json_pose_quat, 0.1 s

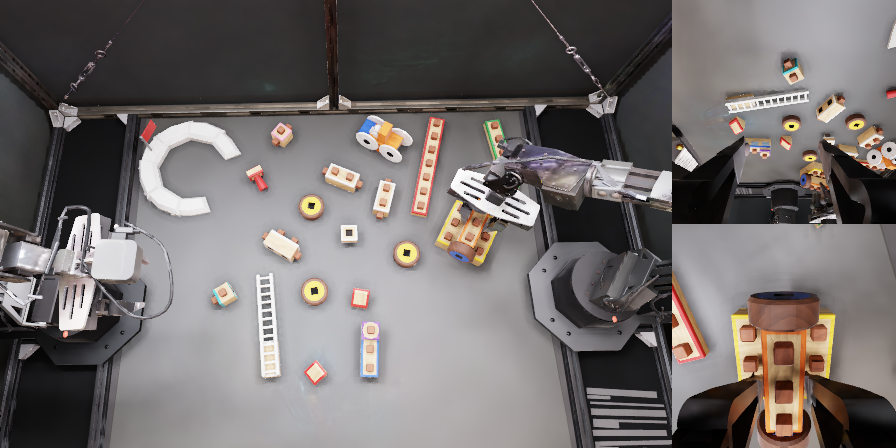R 129 -262 72, -3 1 -100, -50 -87 1, 31. L -1 287 237, 0 -44 -90, 100 -1 0, 56. Camera -146 0 925, 31 0 -95, -3 -100 -1
{"right": {"position": [0.129, -0.262, 0.072], "rotation": [0.000, -0.966, 0.256, 0.016], "gripper": 0.031}, "left": {"position": [-0.001, 0.287, 0.237], "rotation": [0.160, 0.691, 0.687, -0.160], "gripper": 0.056}}

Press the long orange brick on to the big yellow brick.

{"right": {"rotation": [0.000, -0.966, 0.257, 0.016], "gripper": 0.000}, "left": {"position": [-0.001, 0.285, 0.239], "rotation": [0.162, 0.689, 0.688, -0.160]}}
